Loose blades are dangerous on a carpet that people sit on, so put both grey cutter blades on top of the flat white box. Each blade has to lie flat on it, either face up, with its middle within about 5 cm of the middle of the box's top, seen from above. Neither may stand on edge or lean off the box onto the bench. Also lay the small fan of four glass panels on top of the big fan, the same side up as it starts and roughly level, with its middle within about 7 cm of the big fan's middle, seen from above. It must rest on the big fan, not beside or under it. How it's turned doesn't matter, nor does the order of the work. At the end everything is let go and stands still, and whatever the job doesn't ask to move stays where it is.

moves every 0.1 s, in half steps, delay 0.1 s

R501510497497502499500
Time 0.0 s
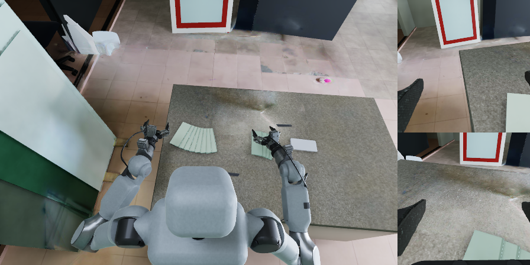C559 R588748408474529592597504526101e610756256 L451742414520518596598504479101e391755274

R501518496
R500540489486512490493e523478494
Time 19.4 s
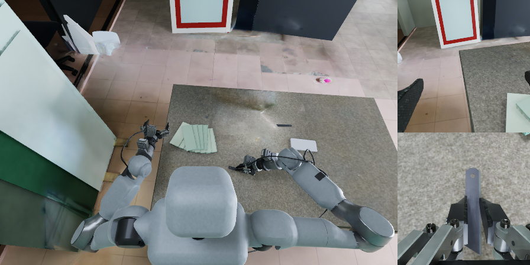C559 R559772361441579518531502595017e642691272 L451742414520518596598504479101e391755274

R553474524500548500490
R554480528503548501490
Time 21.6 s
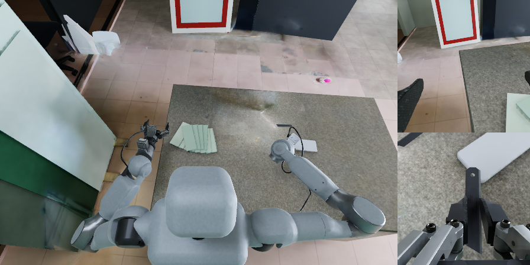C559 R628768391547578541566500425017e641696286 L451742414520518596598504479101e391755274

R561494536503552501490
R562494538503552501490e478512582
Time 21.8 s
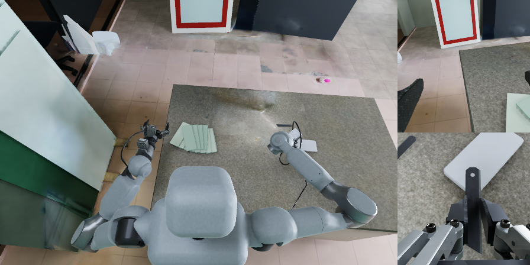C559 R636768396555578529547500412017e639698296 L451742414520518596598504479101e391755274

R562498538503552503490e474472588
R565500534503552501490
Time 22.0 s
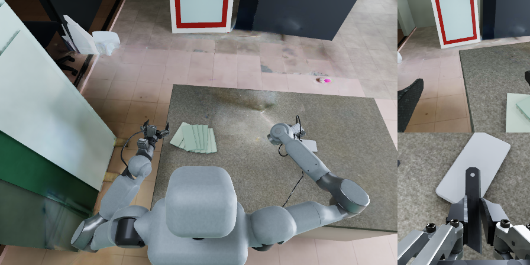C559 R639769399558579522534501406017e638698303 L451742414520518596598504479101e391755274

R571500534503544497490
R569508533501536497490
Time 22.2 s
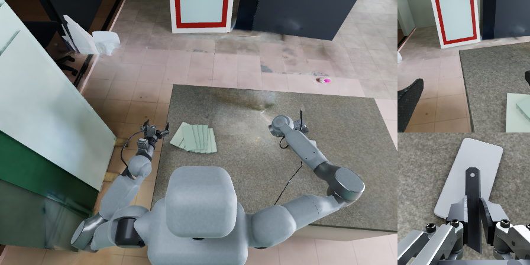C559 R646769403561578512517501401017e635694311 L451742414520518596598504479101e391755274

R553526524500520500490
R539536520502506499490e487496524
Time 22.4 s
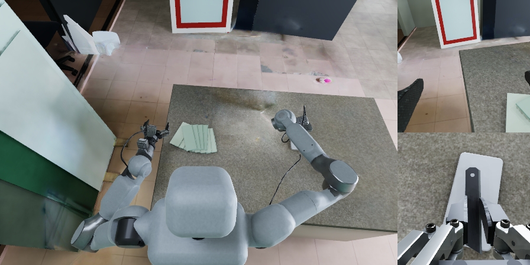C559 R654771407563578505505502400017e632694317 L451742414520518596598504479101e391755274

R521538512e493494515
R512530509
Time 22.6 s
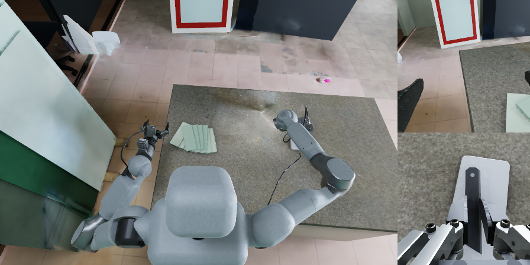C559 R656775407563578505505502400017e631694319 L451742414520518596598504479101e391755274

R501520508
R496514506
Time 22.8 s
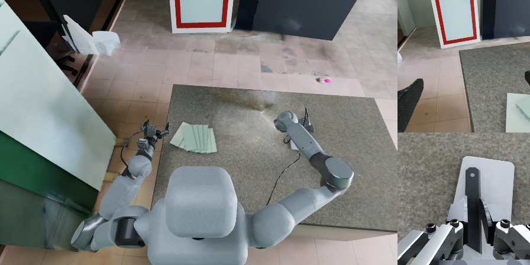C559 R658778407563577505505502400017e630694320 L451742414520518596598504479101e391755274

R492506507
R492502507
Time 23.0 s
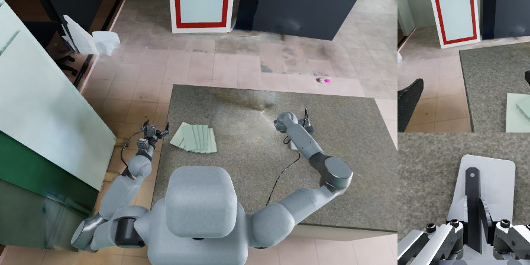C559 R658779407563577504505502400017e630694320 L451742414520518596598504479101e391755274

R492500507
R492500507
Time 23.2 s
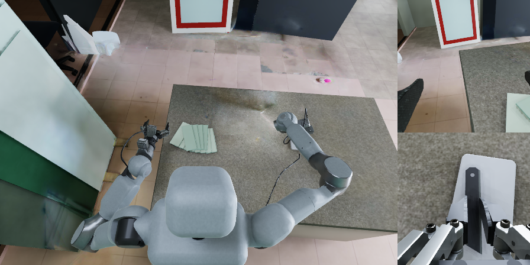C559 R658779407563577504505502400017e630694320 L451742414520518596598504479101e391755274

R492500507
R490500508
R493500505
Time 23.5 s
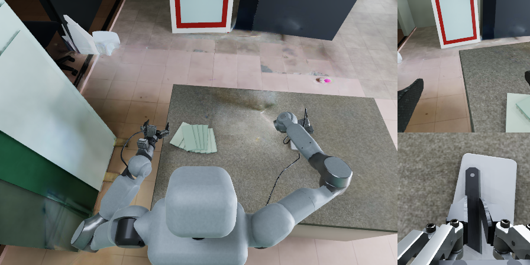C559 R658779408563578505505502400017e630694320 L451742414520518596598504479101e391755274

R497498503
R497498503
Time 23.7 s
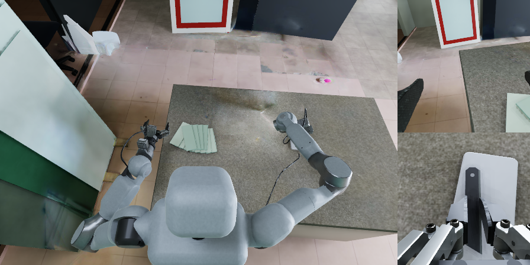C559 R658779408563578505505502400017e630694320 L451742414520518596598504479101e391755274

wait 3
R499506503
R499512504499500503490
R501512502499500503514
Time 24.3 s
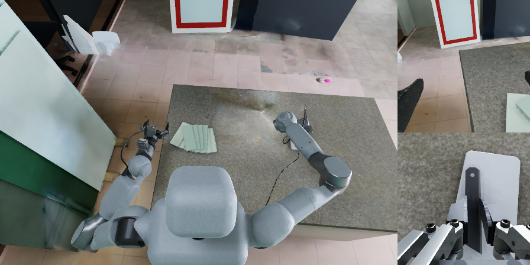C559 R657780409562578505505502400017e630695321 L451742414520518596598504479101e391755274

R506506498500500500514
R504504499500500500511
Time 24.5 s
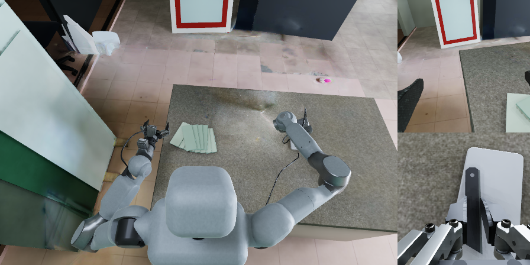C559 R657780409562579505506502400026e630695321 L451742414520518596598504479101e391755274

R503502497
R503500497
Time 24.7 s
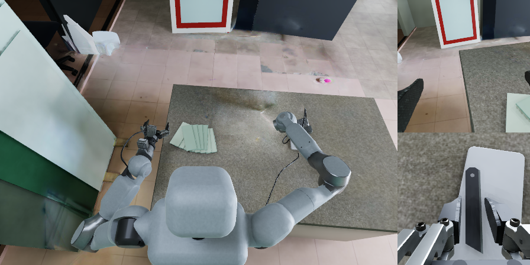C559 R657781409562579505506502400029e630695321 L451742414520518596598504479101e391755274

R503502497
R503502497
R503500497
R503500497
hold
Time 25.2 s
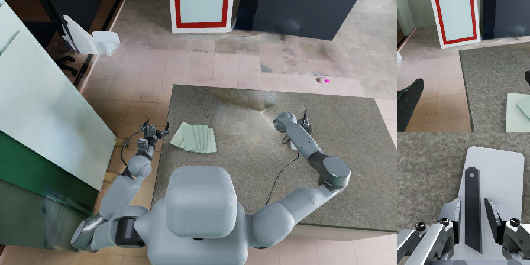C559 R657781409562579505506502400029e630695321 L451742414520518596598504479101e391755274

hold
hold
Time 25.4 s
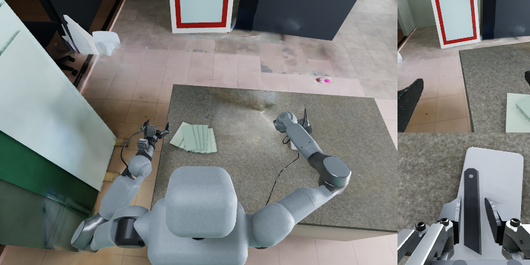C559 R657781409562579505505502400029e630695321 L451742414520518596598504479101e391755274

R499484503
R496466506
R475442532500494500507
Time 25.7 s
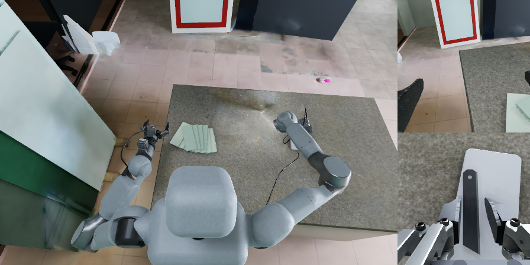C559 R657778409562579504505502400029e630694321 L451742414520518596598504479101e391755274

R456426556500490500507
R432444585502488499513
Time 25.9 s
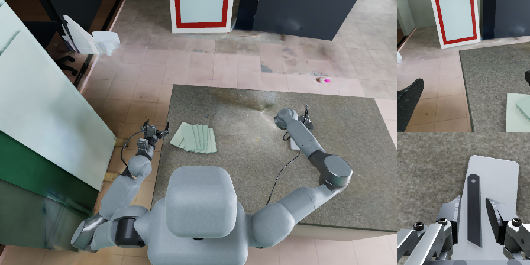C559 R655773412562579505507501400033e629693323 L451742414520518596598504479101e391755274

R426470596502488499510
R426506592500490500507
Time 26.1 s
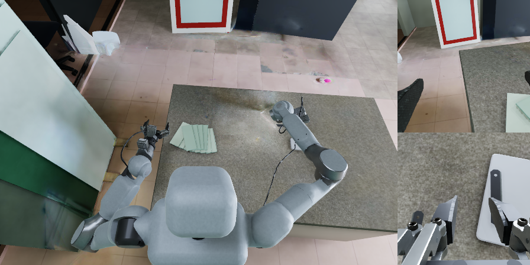C559 R647768421561578509512502401040e624691328 L451742414520518596598504479101e391755274

R434526585500492500500
R457548558500494500500
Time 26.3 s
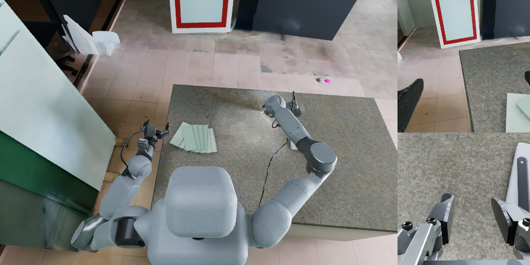C559 R640769430561579511516502401044e618692336 L451742414520518596598504479101e391755274

R473556537500496500500
R490546514
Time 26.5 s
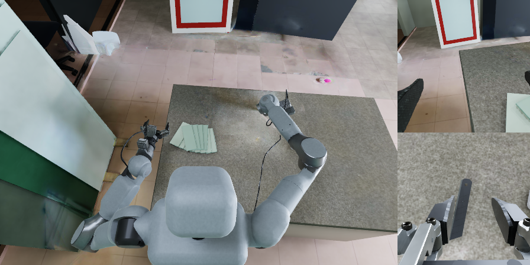C559 R635774436561579513518502402044e613695341 L451742414520518596598504479101e391755274

R492532507
R499514503
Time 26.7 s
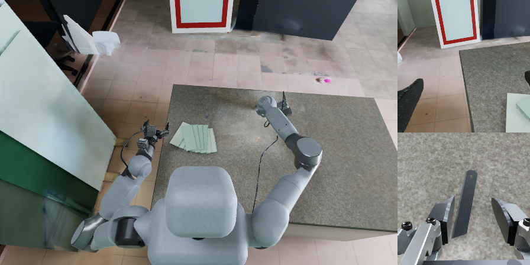C559 R634778437561579513518502402044e611697342 L451742414520518596598504479101e391755274

R499506503
hold
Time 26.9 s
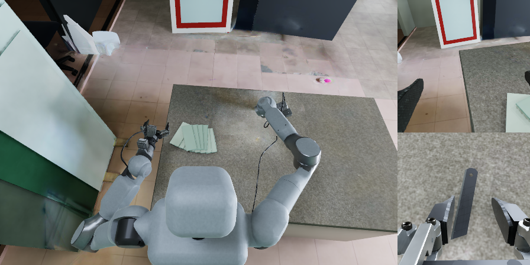C559 R634779437561579512518502402044e611698343 L451742414520518596598504479101e391755274

R497500503
R496500501
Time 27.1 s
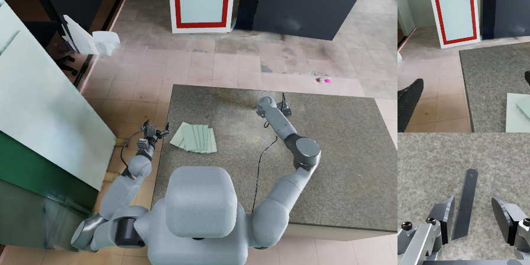C559 R634779437561579513518502402044e611698343 L451742414520518596598504479101e391755274

R496500501
hold
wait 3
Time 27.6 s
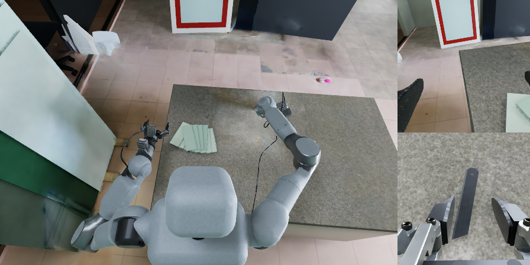C559 R634779437561579513518502402044e610698343 L451742414520518596598504479101e391755274

hold
R501506504
R504510505
R505510502
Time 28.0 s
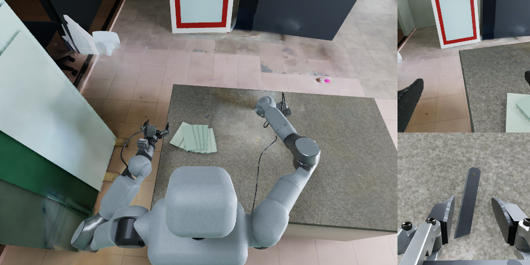C559 R634780438560579513518502402044e610698343 L451742414520518596598504479101e391755274

R509510501
R508512504
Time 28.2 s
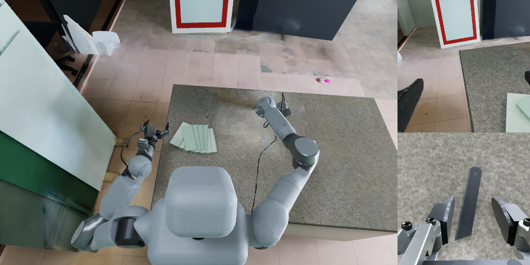C559 R634781438561579513518502402044e610698343 L451742414520518596598504479101e391755274

R506510500
R506510500
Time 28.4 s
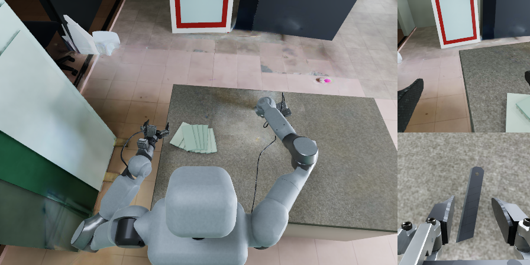C559 R635782438561579513518502402044e609699344 L451742414520518596598504479101e391755274

R508512504500498500500
R507510502
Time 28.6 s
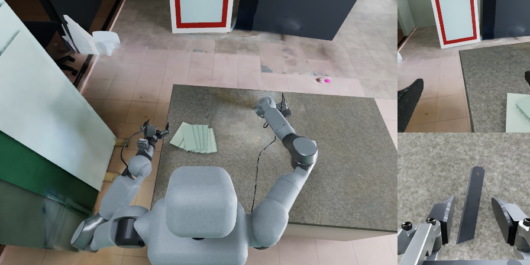C559 R635783439560579513519502402044e609699344 L451742414520518596598504479101e391755274

R506506498
R506506498
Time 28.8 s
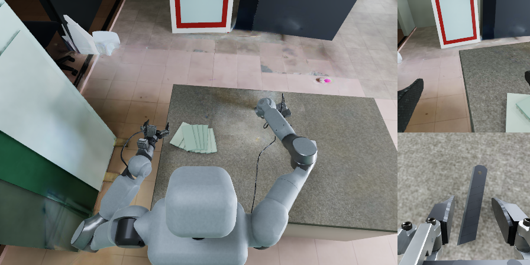C559 R635783439560579514519502402044e609700344 L451742414520518596598504479101e391755274

R504508499
R504508499
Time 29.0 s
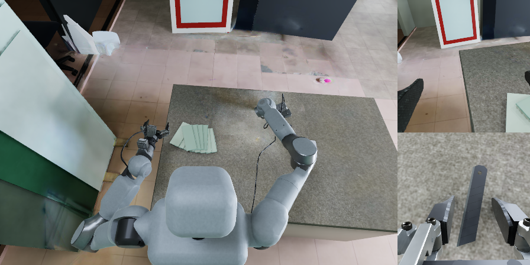C559 R636784439560579514519503402044e609700344 L451742414520518596598504479101e391755274

R501510497
R500500500
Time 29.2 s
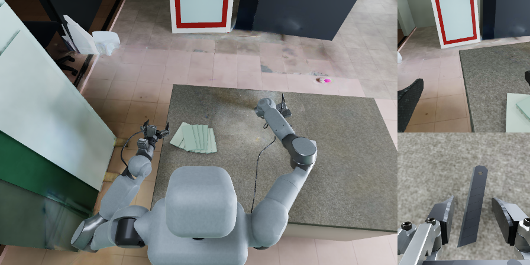C559 R636784439561578514519503402045e608700344 L451742414520518596598504479101e391755274

hold
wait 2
R502502499500500500460
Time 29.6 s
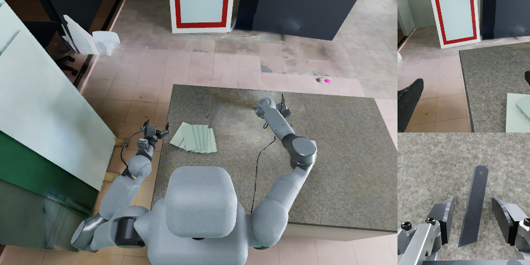C559 R636784439561578514519502402045e608700344 L451742414520518596598504479101e391755274

R502502499500500500460
R500502500500500500468
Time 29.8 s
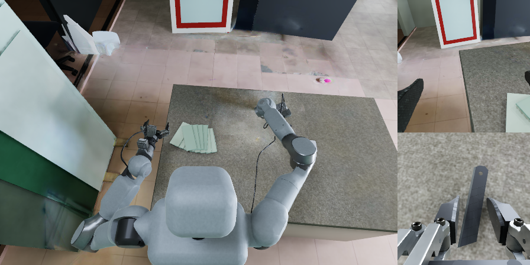C559 R636784439561578514519502402026e608700344 L451742414520518596598504479101e391755274

R500502500500500500483
R500502500500500500483
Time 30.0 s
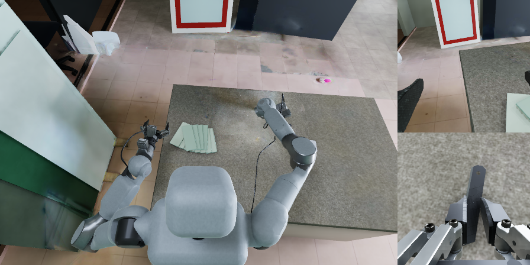C559 R636784439561578514519502402018e608700344 L451742414520518596598504479101e391755274

R500502500500500500483
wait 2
R501486497
R502472495
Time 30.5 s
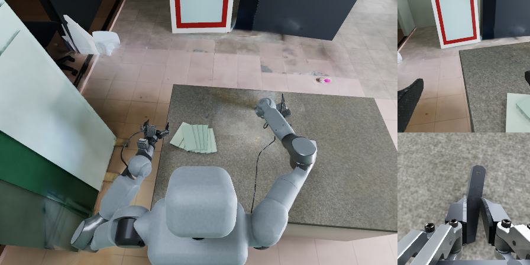C559 R635784439560578514519502402018e608700344 L451742414520518596598504479101e391755274

R513438476
R525414462502498499490
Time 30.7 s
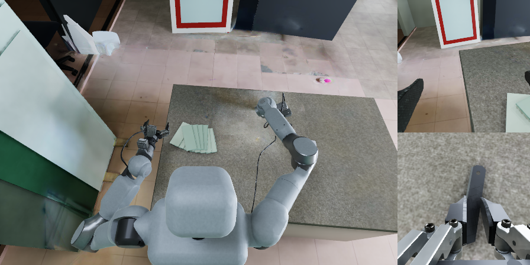C559 R636780438560579513519502402018e611698343 L451742414520518596598504479101e391755274

R542424432502496499490
R550448406500494500490
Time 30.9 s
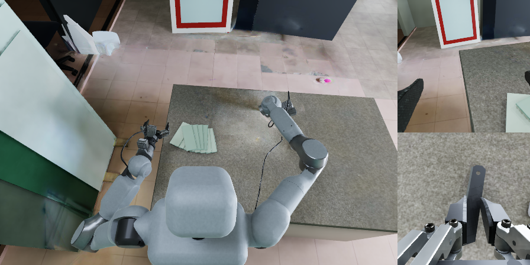C559 R639772433560578514520503402018e617694337 L451742414520518596598504479101e391755274

R556478389
R553496390500494500490
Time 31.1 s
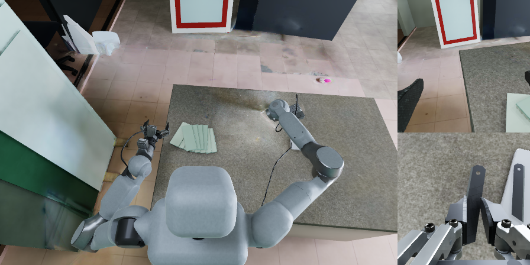C559 R646768422560578515521502402018e626691326 L451742414520518596598504479101e391755274

R544520402500494500490
R540534414
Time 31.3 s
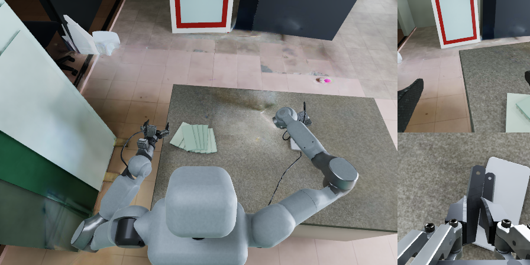C559 R652769411560578516522503403018e632691316 L451742414520518596598504479101e391755274

R524544441
R514550461499498498490
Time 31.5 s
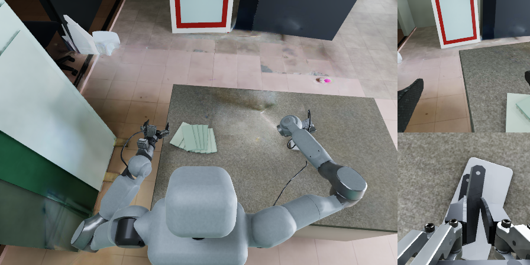C559 R656772404560578516523503403018e636691308 L451742414520518596598504479101e391755274

R504538482
R506528487
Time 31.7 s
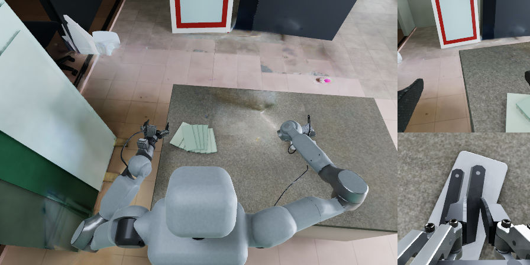C559 R656778400560578517524502403018e637692306 L451742414520518596598504479101e391755274

R505510496
R505502496
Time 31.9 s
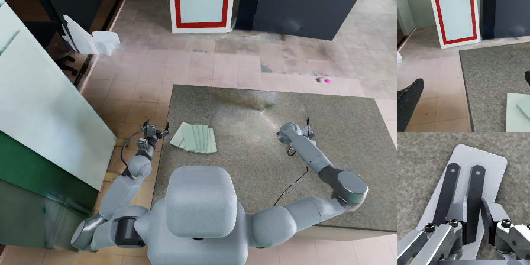C559 R656780400560578517524502403018e637693306 L451742414520518596598504479101e391755274

R504498499
R504498499
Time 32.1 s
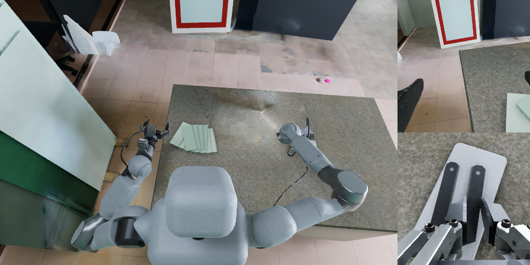C559 R657780400560578517524502403018e637693306 L451742414520518596598504479101e391755274

R504498499
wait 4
R501502497
R501504497
R499504498498500501514
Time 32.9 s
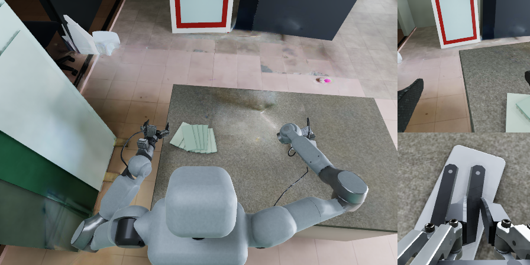C559 R657780400560578517524502403018e637693305 L451742414520518596598504479101e391755274

R497504499498498501514
R497504499501498502511
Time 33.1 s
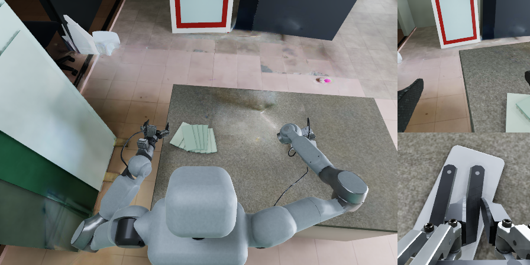C559 R657780400560578517524502403023e637693305 L451742414520518596598504479101e391755274

R496504501
R496502499
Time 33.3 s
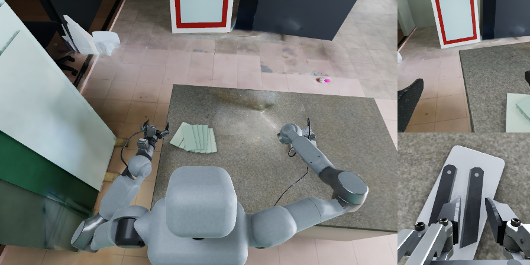C559 R658780400560578517524503403030e637693305 L451742414520518596598504479101e391755274

R494502502
R494502502
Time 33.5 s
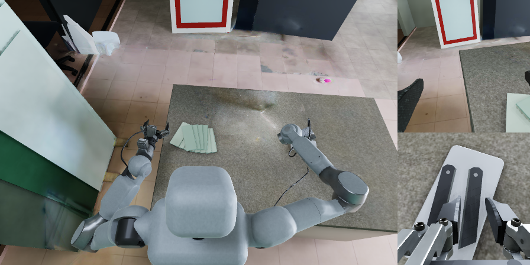C559 R658780399560578517524502403030e637693305 L451742414520518596598504479101e391755274

R496502501
R496500501
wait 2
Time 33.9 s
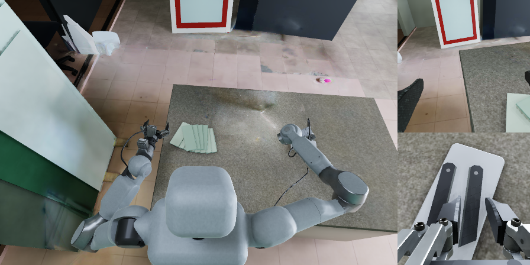C559 R657780399560578517524502403030e637693305 L451742414520518596598504479101e391755274

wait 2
R498482501
R496464499
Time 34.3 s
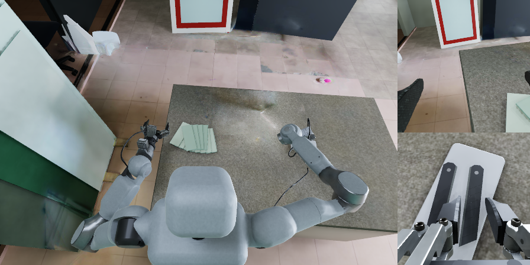C559 R657780399560578517525502403030e637693305 L451742414520518596598504479101e391755274

R482426496500502500540
R471400491499502498540
